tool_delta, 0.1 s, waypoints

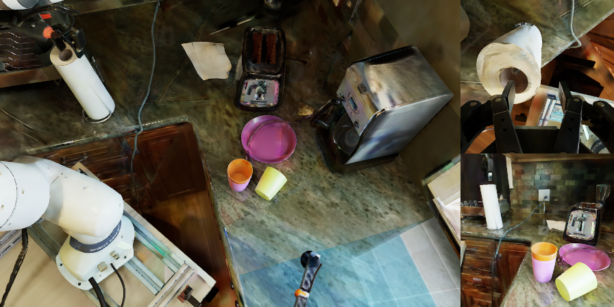R -431 694 677, 0 100 0, 91 0 -41, 57. Camera 1009, 1 89 46, 100 -1 0

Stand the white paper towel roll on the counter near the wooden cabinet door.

R501502510500500500501
